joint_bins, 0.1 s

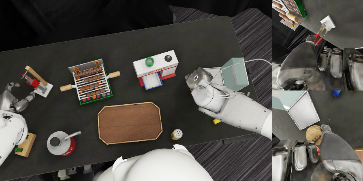R joints 85 -53 -26 96 -124 27 -22, 493 -260 61, 16 -44 -88, -95 -32 -1, 67, tips -50 -64 203, -49 -146 202, -17 -80 100, 3 -81 93, 21 -87 83. L joints 71 -72 -20 82 -43 -31 -12, 511 467 125, 54 -35 -77, 55 84 0, 58, tips -41 70 201, -41 141 201, -12 80 100, 8 81 93, 26 87 83. Camera 179 44 1070, 30 -3 -95, -9 -100 0

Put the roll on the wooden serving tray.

129 132 124 135 119 125 133 65 128 128 128 128 128 128 128 128 128 128 128 128 128 128 128 128 128 128 128 128 128 128 153 128 128 128 128 128 128 128 128 128 128 128 128 128 128 128
